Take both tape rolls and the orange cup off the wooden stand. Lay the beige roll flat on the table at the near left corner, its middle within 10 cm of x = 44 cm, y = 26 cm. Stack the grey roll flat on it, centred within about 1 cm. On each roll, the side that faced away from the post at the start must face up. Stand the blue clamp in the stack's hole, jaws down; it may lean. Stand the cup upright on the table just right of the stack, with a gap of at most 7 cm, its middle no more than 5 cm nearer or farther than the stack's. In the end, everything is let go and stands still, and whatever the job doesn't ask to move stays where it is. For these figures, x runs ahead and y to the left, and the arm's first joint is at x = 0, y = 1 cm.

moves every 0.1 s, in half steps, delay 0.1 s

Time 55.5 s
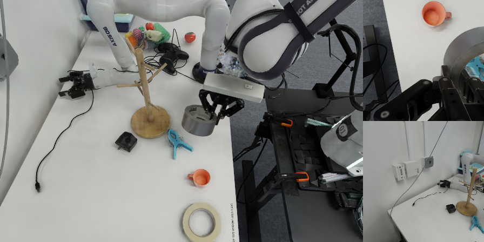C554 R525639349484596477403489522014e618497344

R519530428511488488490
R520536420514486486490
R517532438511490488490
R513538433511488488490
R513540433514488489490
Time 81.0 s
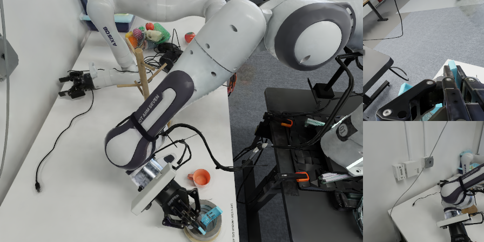C554 R515661281571535439430546445008e553559350

R503496500500502500523
R503496500500502500523
R503496500500502500514
R503496500500502500506
R503496500
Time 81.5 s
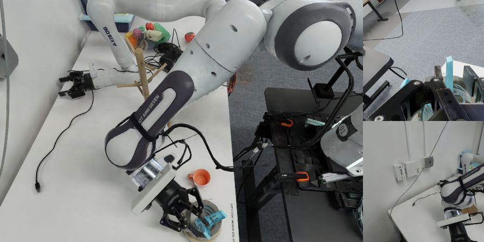C554 R516661281571535439430546445031e553559350

hold
hold
hold
hold
hold
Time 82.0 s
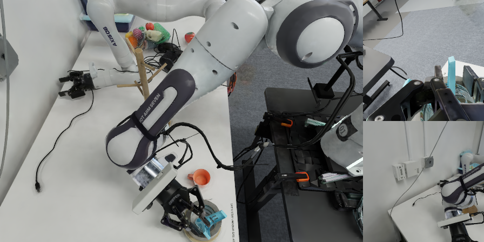C554 R516660282571535439430546446031e554557350

hold
R480480511
R464458526
R447426540
R440398550
R445390547499498496540
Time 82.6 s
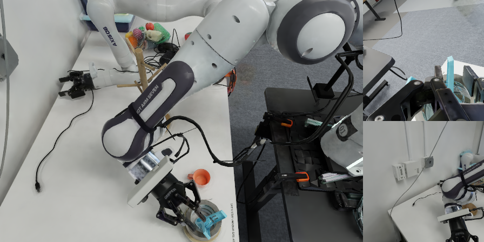C554 R511654286569536437428545446031e554556352

R456394538501498494540
R473428521501498494540
R489460509501498494540
R498486501501496494537
R502496499499496493529
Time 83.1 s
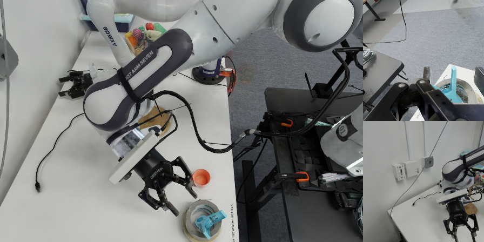C554 R505641291569537437428544447066e556552353

R502498499499498493520
R502498499499498493512
hold
R494502499
R493504498
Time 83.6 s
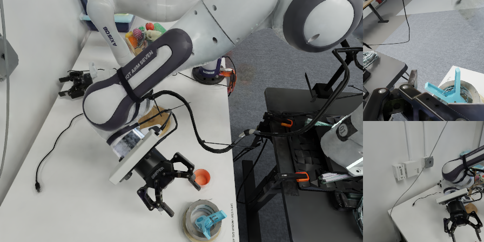C554 R506640291570535438430546446087e556552353

R493504498
R496504498
hold
hold
hold
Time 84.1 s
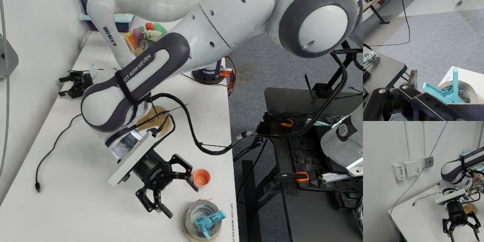C554 R505641290571534438430546446087e555554353

hold
hold
hold
hold
hold
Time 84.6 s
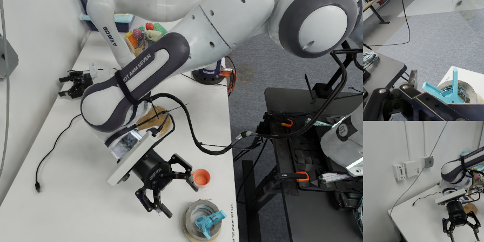C554 R505641291570534438430546446087e555555353

hold
hold
hold
hold
hold
